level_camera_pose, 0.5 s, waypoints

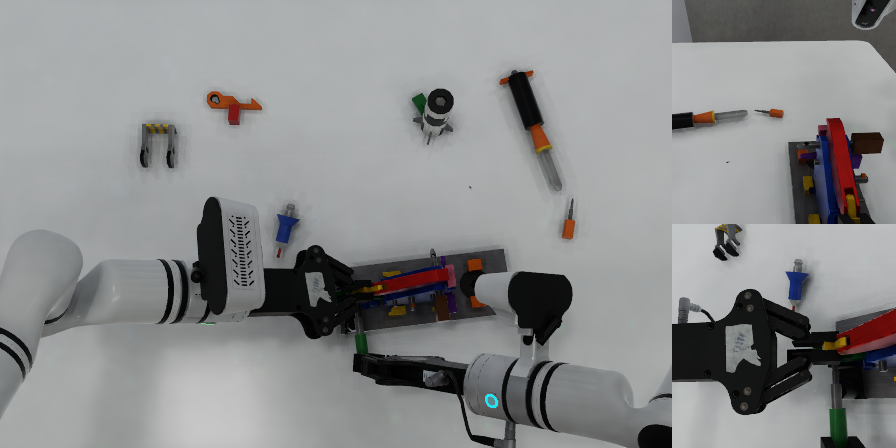R 34 879 69, -70 69 18, 71 70 9, 11. L 25 866 141, 83 55 10, 12 -1 -99, 6. Camera 929, 0 97 24, 100 0 0
R509720267430569518571570509011 L506716285583555510512499401006

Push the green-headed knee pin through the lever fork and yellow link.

R509719268429568518570571509000 L506716285583555510512499401021
